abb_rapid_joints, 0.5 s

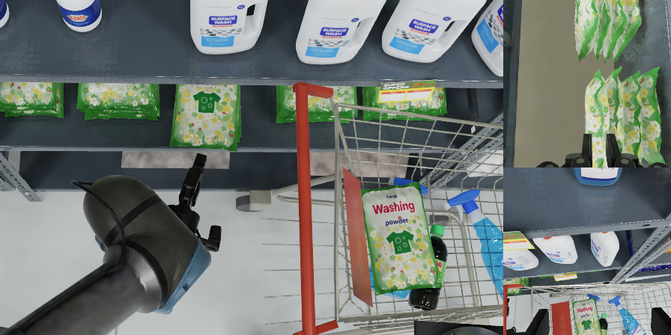R joints -73 -55 -111 -79 83 16, 376 -458 117, 45 0 -89, 0 -100 0, 88. L joints -133 -214 -59 91 121 89, 412 20 -665, 97 -23 -5, -5 1 -100, 15. Camera -3 1 717, 28 -6 -96, 6 -99 8
T_ROB_R: MoveAbsJ [-72.6,-55.3,-111.3,-79.0,83.4,15.9], vmax, fine, tool0;
T_ROB_R: g_MoveTo 87.6;
T_ROB_L: MoveAbsJ [-133.2,-214.4,-58.7,90.9,121.4,88.7], vmax, fine, tool0;
T_ROB_L: g_MoveTo 15.0;

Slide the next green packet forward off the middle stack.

T_ROB_L: MoveAbsJ [-130.0,-214.9,-55.0,87.7,118.9,88.8], vmax, fine, tool0;
T_ROB_L: g_MoveTo 46.1;
